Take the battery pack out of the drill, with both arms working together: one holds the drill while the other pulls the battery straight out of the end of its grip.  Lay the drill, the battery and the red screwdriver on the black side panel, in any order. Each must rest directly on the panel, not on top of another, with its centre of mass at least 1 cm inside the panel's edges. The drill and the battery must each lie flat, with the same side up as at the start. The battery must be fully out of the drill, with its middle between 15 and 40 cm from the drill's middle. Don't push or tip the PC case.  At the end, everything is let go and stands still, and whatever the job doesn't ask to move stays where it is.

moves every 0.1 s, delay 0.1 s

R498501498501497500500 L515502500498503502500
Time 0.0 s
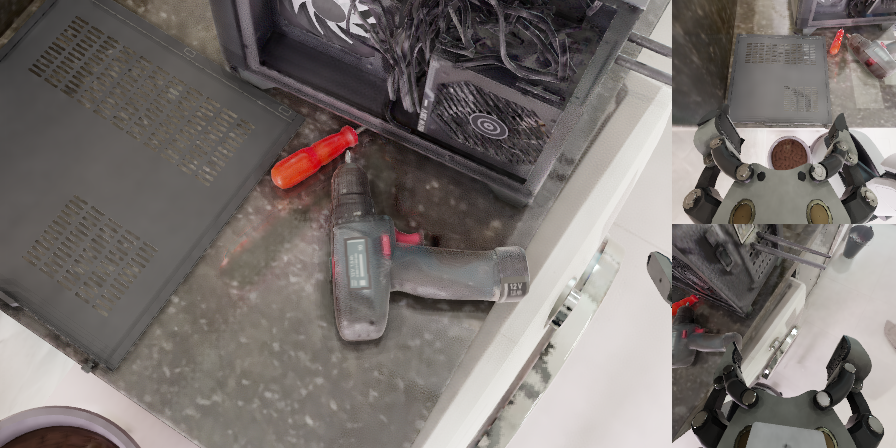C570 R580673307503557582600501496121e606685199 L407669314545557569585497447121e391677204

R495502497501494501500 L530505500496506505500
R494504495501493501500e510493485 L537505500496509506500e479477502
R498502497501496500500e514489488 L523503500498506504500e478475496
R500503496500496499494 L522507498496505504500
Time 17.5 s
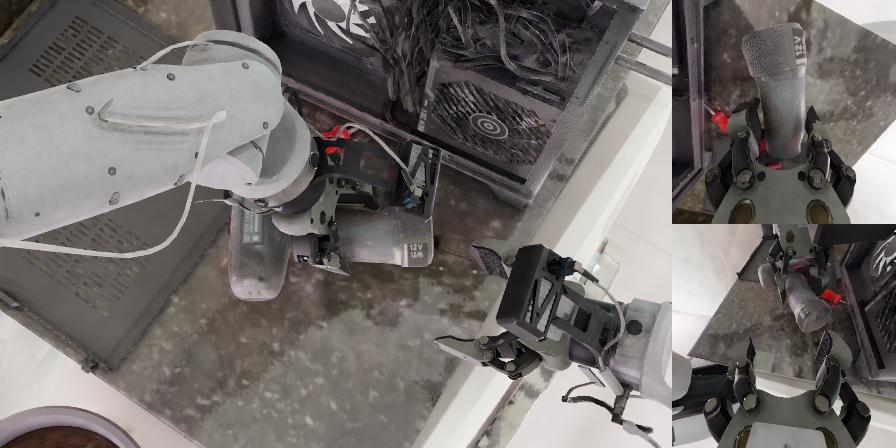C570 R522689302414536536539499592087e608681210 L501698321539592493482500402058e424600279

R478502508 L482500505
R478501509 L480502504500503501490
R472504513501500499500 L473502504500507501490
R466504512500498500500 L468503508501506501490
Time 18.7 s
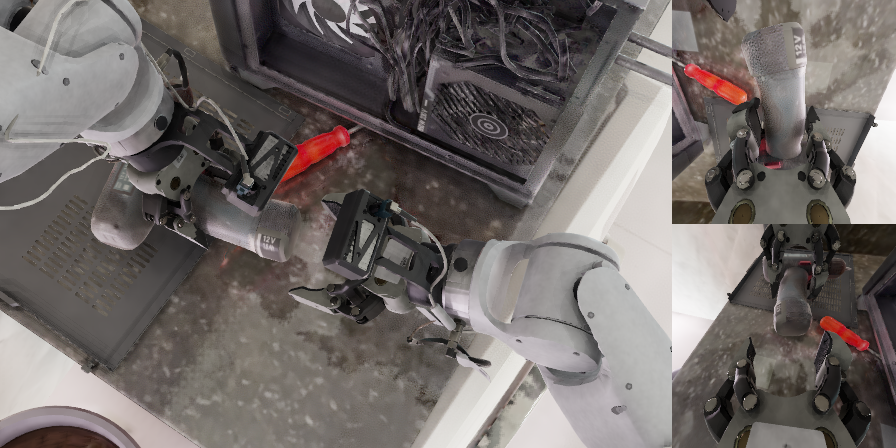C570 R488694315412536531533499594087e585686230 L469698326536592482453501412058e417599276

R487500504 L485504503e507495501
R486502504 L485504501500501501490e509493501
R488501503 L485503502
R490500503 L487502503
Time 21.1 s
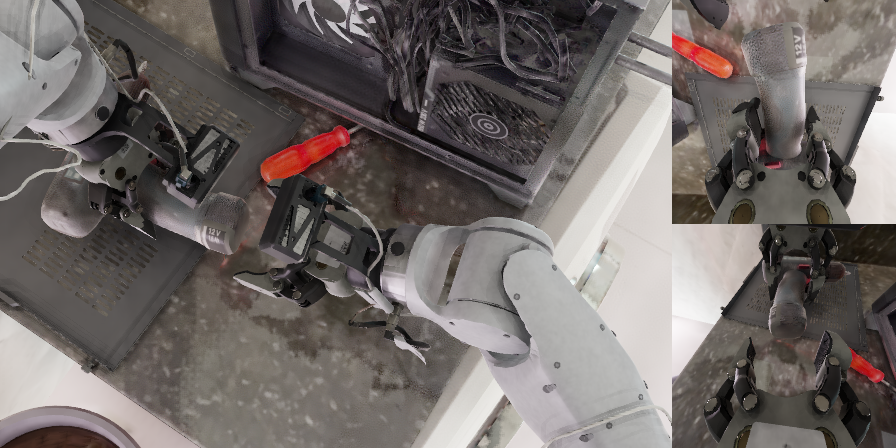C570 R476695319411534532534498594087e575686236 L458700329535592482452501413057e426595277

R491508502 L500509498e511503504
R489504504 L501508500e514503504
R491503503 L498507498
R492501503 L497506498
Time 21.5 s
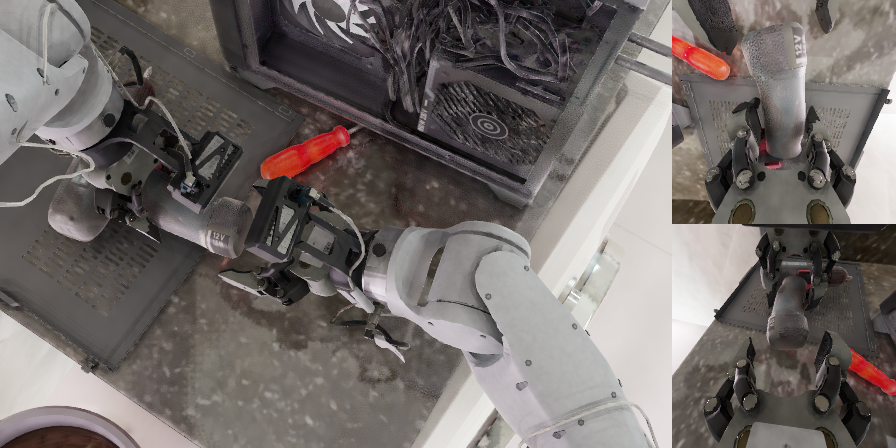C570 R472698321411532533534499594087e572686236 L458703329535592482451501413057e429596278

R493501504 L499504499
R493500503 L499503499
R495500502 L499503499e511501502
R495500502 L499502499e512500502
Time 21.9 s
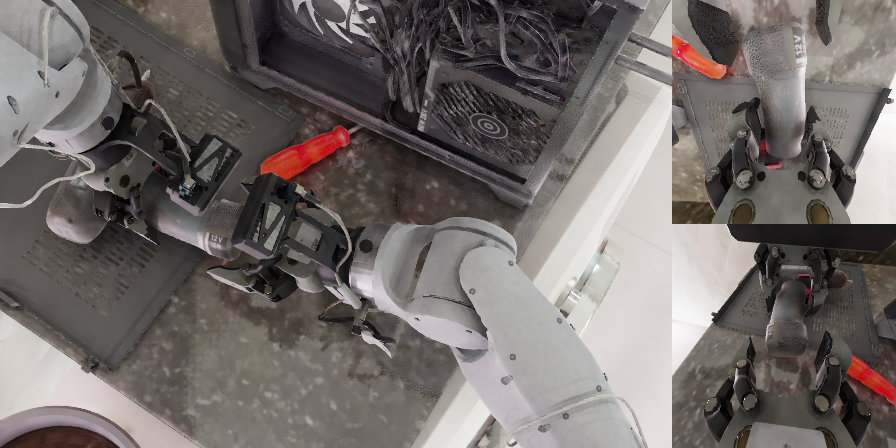C570 R469699322411532532534499594087e569685237 L458704329535592482452501413057e430596279

R495501503 L498502499
R495500503
R497500502
R498500501500500501460
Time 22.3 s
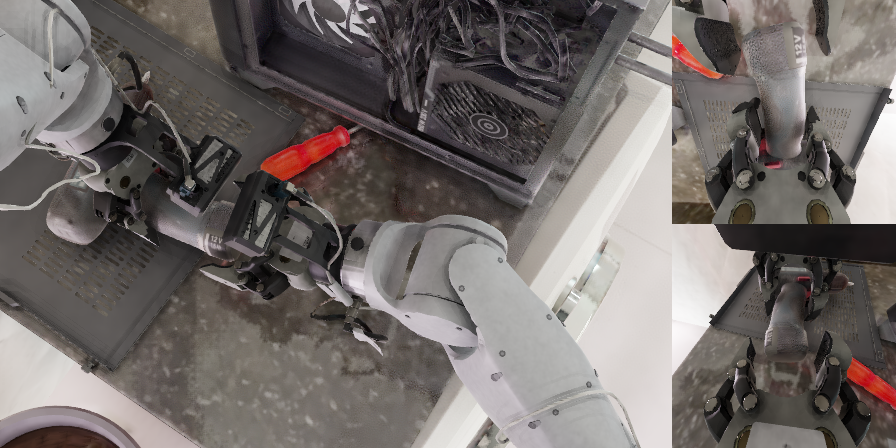C570 R467699322411532532534499594087e568685238 L458704329535592481451501413057e432596279

R498500501500500501460 Le511500501
R499501501500500500460 Le510500501
R499500500500500500460
R500500500500500500460
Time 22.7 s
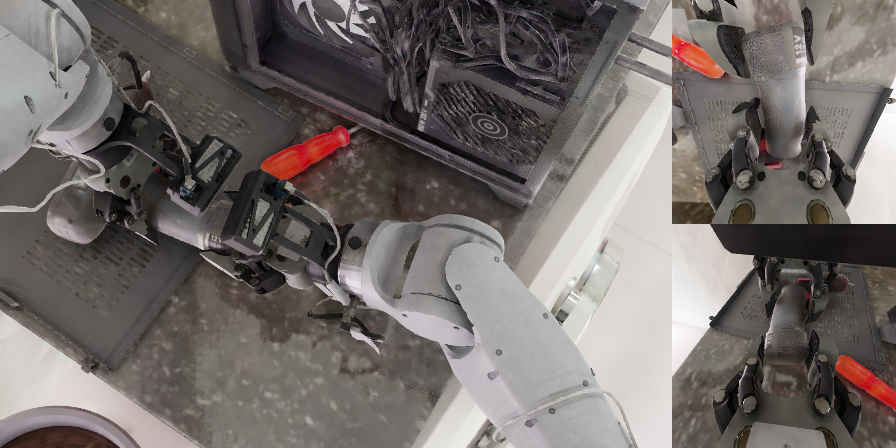C570 R467699323411532533534499594058e567685238 L458704329534592482451501413057e434596279

R500500500500500500460
R503500499
R506500498
R508500498
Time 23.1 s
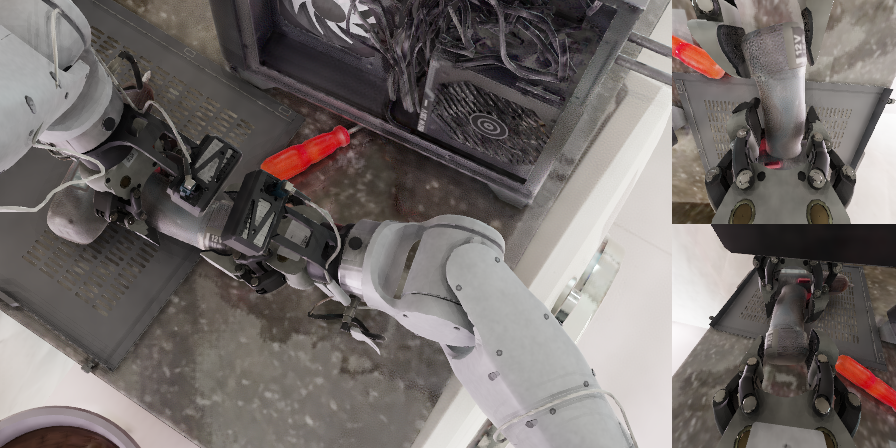C570 R467699322411531533534499594058e568685238 L458704329535592481451501413057e434596279

R508500497 L498501500
R508501497 L496501501
R508501498 L494501502
R508501498 L493501503
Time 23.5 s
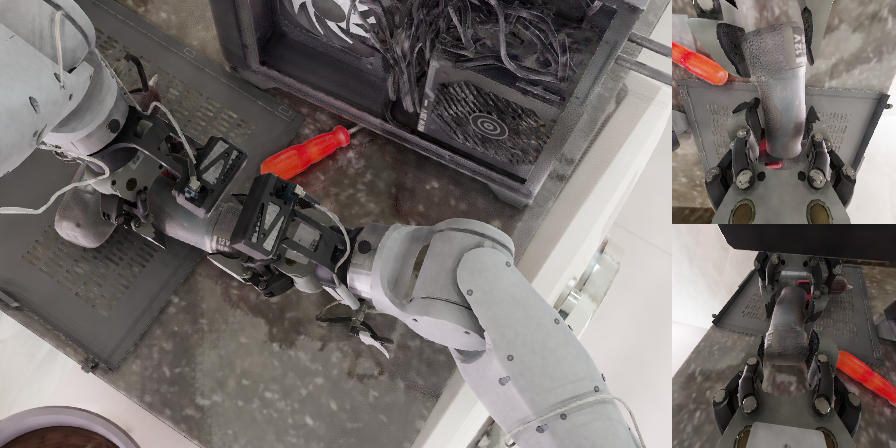C570 R469699321411531533534499594058e569686237 L460704328537591480451501413057e435596279

R508502498 L492501503
R509502499 L491501504
R509502499 L490501505501500503490
R509502499 L489501505502500503490
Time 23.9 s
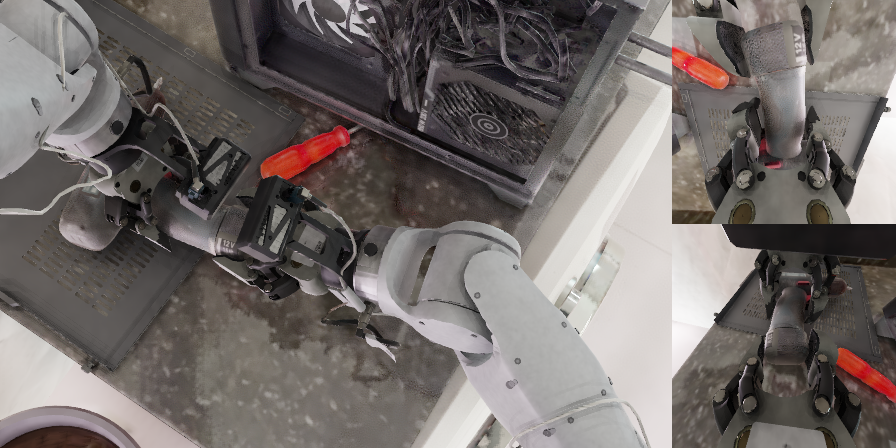C570 R470698321411531533534499594058e571686236 L461704327538590479451501413057e435596279

R509503499 L487502506502500503490
R510504498 L486502506502500504490
R510503499 L486502507502500504490
R511504499 L485502507503500505490
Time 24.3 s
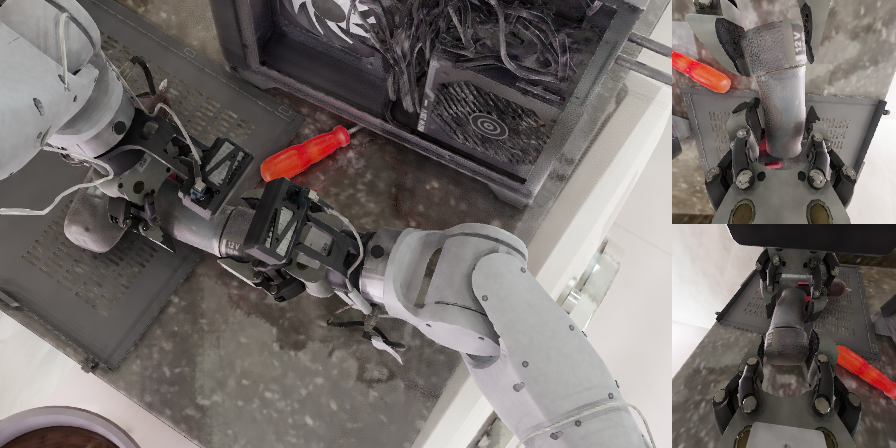C570 R472698320411531533534499594058e572686236 L462704327539590479451501413057e435596279

R511504499 L485502507503500504490
R507498498
R506497497
R505498499
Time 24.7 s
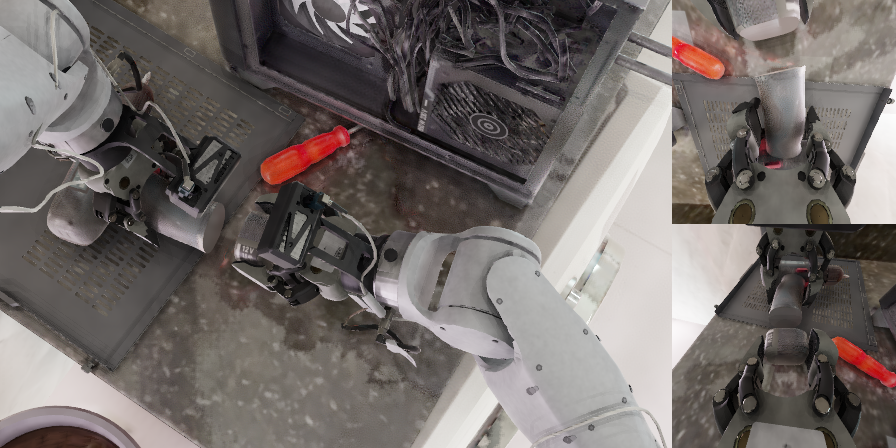C570 R475699320411532533534499594058e574687235 L458704329535592481451501413057e434596279

R505498499
R506498498
R506498498
R503499499
